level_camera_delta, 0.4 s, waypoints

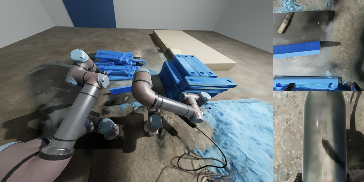R 493 740 310, -8 100 -5, -76 -9 -64, 66. L -316 481 551, -4 88 47, -99 1 -10, 87. Camera 893, 3 77 64, 100 -4 0

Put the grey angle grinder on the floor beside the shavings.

R538604477505494492460
